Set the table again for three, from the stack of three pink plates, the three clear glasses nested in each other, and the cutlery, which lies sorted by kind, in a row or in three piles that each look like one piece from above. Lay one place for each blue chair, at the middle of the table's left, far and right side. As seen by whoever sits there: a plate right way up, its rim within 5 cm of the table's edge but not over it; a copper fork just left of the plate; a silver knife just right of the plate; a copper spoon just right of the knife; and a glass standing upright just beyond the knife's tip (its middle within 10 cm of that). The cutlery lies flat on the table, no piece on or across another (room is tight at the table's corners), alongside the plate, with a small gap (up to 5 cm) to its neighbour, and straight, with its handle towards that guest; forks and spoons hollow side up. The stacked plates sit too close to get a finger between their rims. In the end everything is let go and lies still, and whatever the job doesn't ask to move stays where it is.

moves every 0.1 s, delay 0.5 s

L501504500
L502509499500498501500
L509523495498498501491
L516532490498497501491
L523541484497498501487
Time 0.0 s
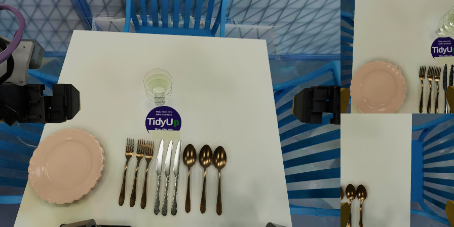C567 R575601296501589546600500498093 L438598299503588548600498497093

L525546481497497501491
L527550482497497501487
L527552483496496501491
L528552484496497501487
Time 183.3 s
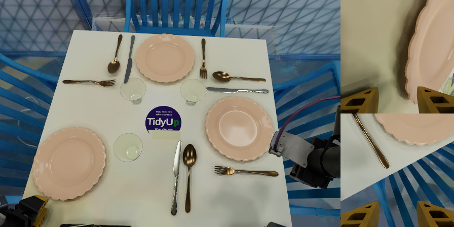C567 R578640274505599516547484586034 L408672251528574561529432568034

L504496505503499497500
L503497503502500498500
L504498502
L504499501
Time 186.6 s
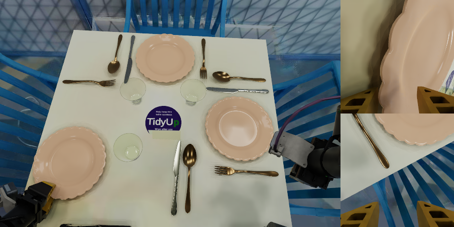C567 R578640274505599516547484586034 L411673260528571565526429566034

L510487513505500495490
L512475512509501493494
L516466510512501489500
L515454507512501487490
L511445505512500487492
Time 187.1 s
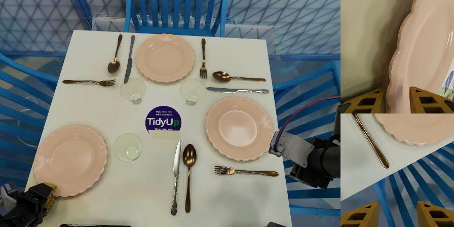C567 R578640274505599516547484586034 L412673261528570565526429566016

L504438503507498490494
L500435502502495491500
L492435519502490495500
L486439535502485497500
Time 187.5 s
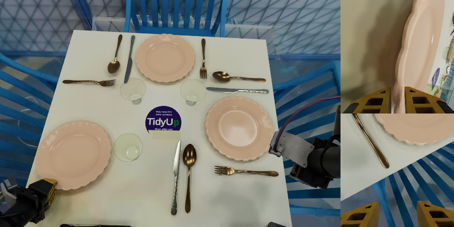C567 R578640274505599516547484586034 L415666265531562572521422558008

L491459559507484499497
L492477575511483501497
L497504569512487502497
L498521557511490501497
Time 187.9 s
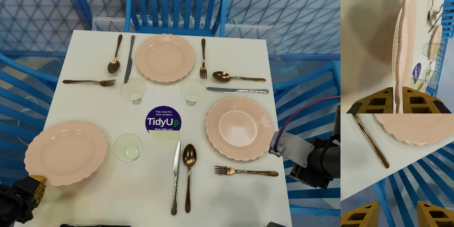C567 R578640274505599516547484586034 L413651266531558575520418554005

L493531539508493503497
L488533526506495506497
L486529515503496505497
L490526508501498503497
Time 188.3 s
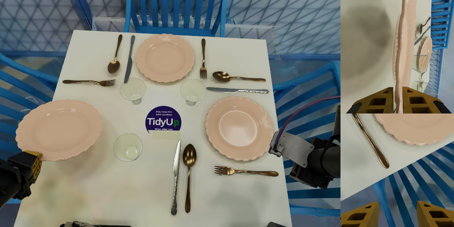C567 R578640274505599516547484586034 L416642282524557579519418554004

L489512508502499505497
L489504508503499506497
L490502506501499505497
L491502505501499504497
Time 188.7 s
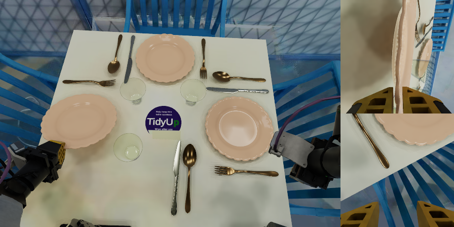C567 R578640274505599516547484586034 L422656290525555580511416554004

L491502505501499504497
L491502505501499504497
L492501505500499504497
L494501503500499503497
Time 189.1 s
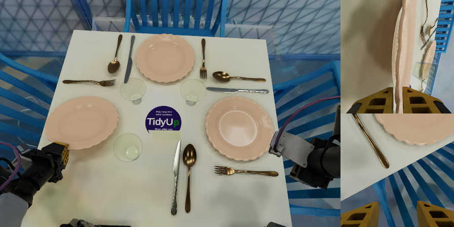C567 R578640274505599516547484586034 L421660291525554580510416553004

L495500502
L496500501
L497500501
L498501500
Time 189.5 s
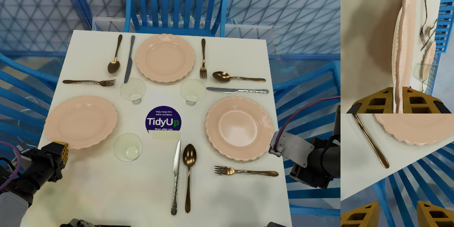C567 R578640274505599516547484586034 L420660291524554581512416552004

L498500500
hold
hold
hold
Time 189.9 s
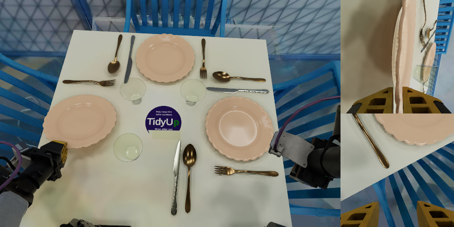C567 R578640274505599516547484586034 L420660292523554581513416552004

hold
hold
hold
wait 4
L498504501501500501514
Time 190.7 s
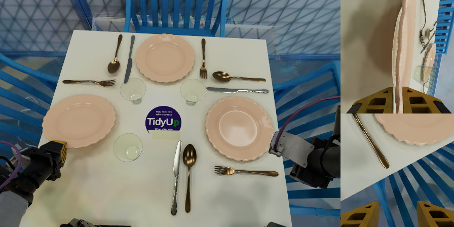C567 R578640274505599516547484586034 L419660292522554581513416552004

L495507503502500503500
L494513504503500503500
L496515505505501504493
L499518504506501503493
L503519502505502502500
L506518500504502500500
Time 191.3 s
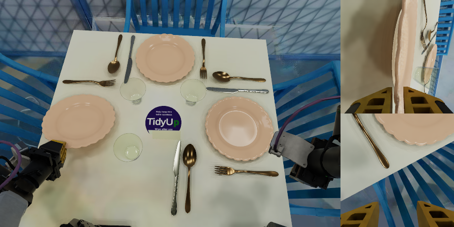C567 R578640274505599516547484586034 L418661292521555581513417554012

L508515499504502498500
L508508499504502498500
L508502500504502499500
L507497501505502500500
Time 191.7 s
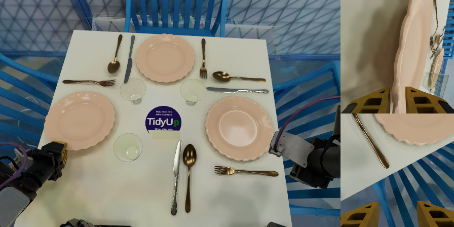C567 R578640274505599516547484586034 L417668292519557580514418555011

L507497500505502500500
L508498499505503499500
L509498499504503499500
L508497500504503498500
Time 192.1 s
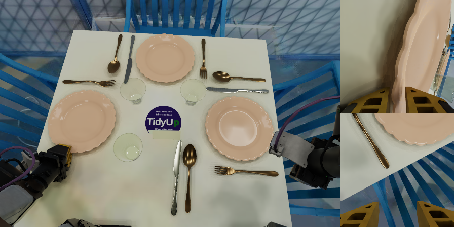C567 R578640274505599516547484586034 L417674292520558579512419557011

L506496501504502498500
L504496501503502499500
L503497501
L502498500
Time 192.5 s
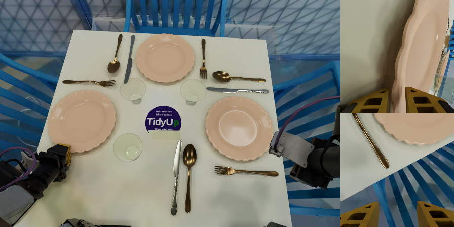C567 R578640274505599516547484586034 L417674292519557580513418556011

hold
hold
hold
hold
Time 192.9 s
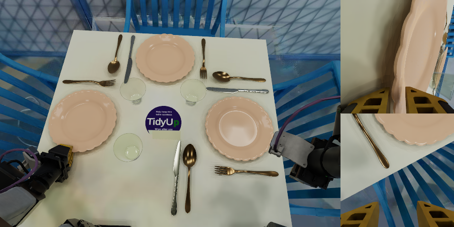C567 R578640274505599516547484586034 L418673292521555581513417554011

L500500500500500500511
L500500500500500500511
L500500500500500500505
hold
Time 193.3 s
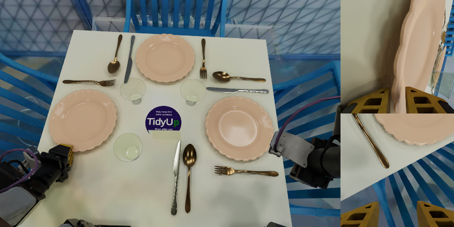C567 R578640274505599516547484586034 L419673292522554581513416553011

hold
hold
L504505487493501499500
L510510475487503497500
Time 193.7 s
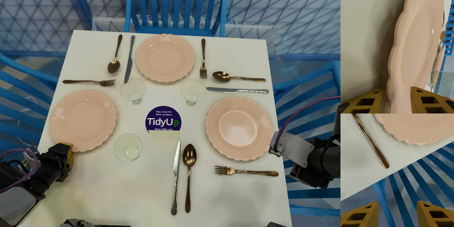C567 R578640274505599516547484586034 L419673292522554581513416552021

L512503464482503495505
L510495458479502494505
L511472462480502495500
L514451468484504496500
L528444475482512501500
L543450476478518505500
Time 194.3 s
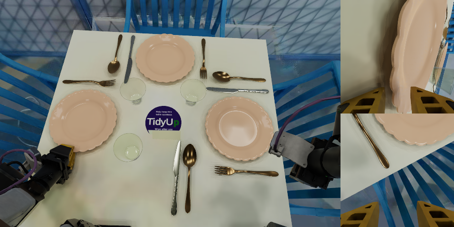C567 R578640274505599516547484586034 L420673290524556579514417555022

L560465479474524508508
L565474480473525512508
L565482483474525516507
L561484488478523520500
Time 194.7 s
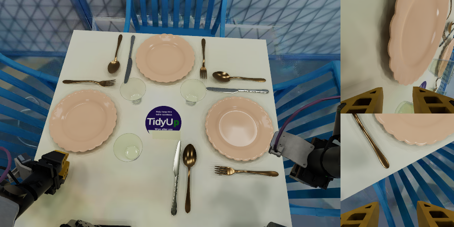C567 R578640274505599516547484586034 L421661282524565572516424563025

L561489491482523524506
L560491494487523526500
L560497497490524528506
L559501501494525529500
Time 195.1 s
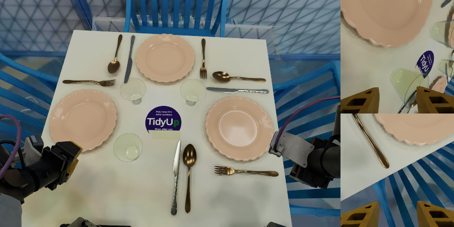C567 R578640274505599516547484586034 L439647282534578552546438563033

L559509503498525529505
L559513504502526528500
L551515506505523524500
L545517507506520521500
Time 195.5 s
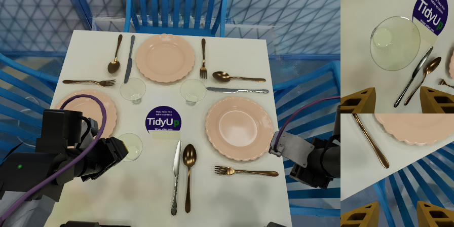C567 R578640274505599516547484586034 L467643279534591524581458542041

L528514507506513516500
L519509508506508511500
L507502510506503507500
L502498511506501505500
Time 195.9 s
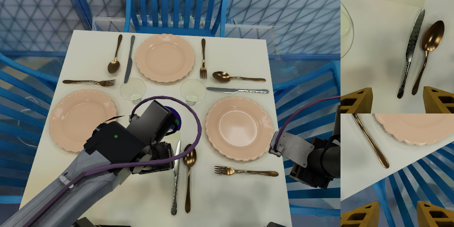C567 R578640274505599516547484586034 L492648277517598507598483508046

L499497511505500505500
L499497510505500505500
L499497509505500505500
L498497509504500505500
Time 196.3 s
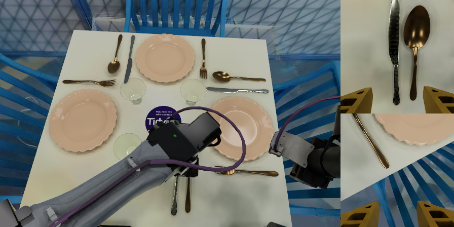C567 R578640274505599516547484586034 L503653275506600505599494491046

L498498507504500504500
L497499504502500503500
L496500501
L497500499
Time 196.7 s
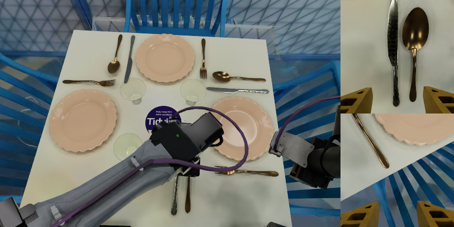C567 R578640274505599516547484586034 L504653276505600506599495491046

L498500498
L498500498
L499500498
hold
